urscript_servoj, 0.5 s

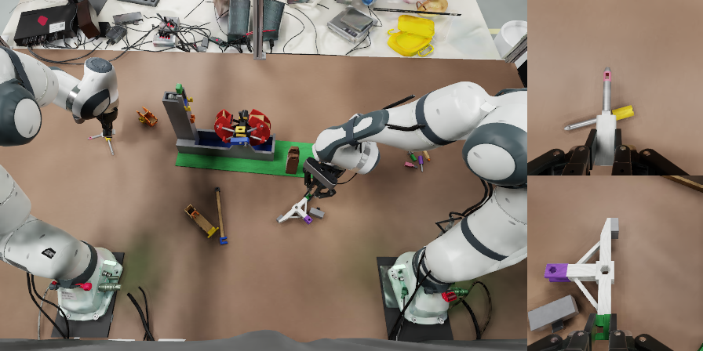R joints 18 14 24 -146 52 148 -141, 260 -186 38, -34 38 -86, 73 68 1, 16. L joints -21 14 19 -136 24 145 -125, 493 566 71, -2 31 -95, 98 20 4, 22. Camera -186 -5 1092, 45 -1 -90, 1 -100 2
servoj([0.3157, 0.2394, 0.4183, -2.5533, 0.9070, 2.5746, -2.4578]) # right
rq_move(208) # right
servoj([-0.3704, 0.2446, 0.3320, -2.3759, 0.4159, 2.5291, -2.1731]) # left
rq_move(192) # left

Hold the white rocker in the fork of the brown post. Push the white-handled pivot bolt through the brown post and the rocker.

servoj([0.3077, 0.1004, 0.4008, -2.5476, 0.8269, 2.4299, -2.3062]) # right
rq_move(255) # right
servoj([-0.4166, 0.0574, 0.2613, -2.4891, 0.4503, 2.4844, -2.1285]) # left
rq_move(255) # left
